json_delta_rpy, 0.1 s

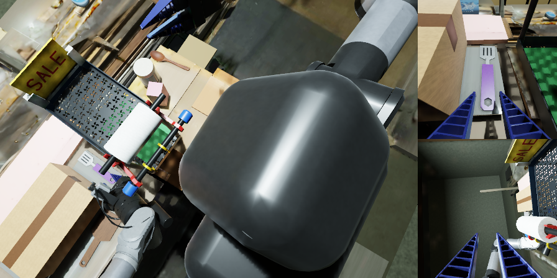R 360 -165 534, 51 85 -13, -10 -9 -99, 31. L 433 196 55, 85 -9 -52, -8 -100 4, 39. Camera 113 25 950, 10 -16 -98, -86 -51 0

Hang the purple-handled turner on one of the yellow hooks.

{"left": {"position": {"x": 1.2, "y": -0.6, "z": -1.8}, "grip": 0.40}}
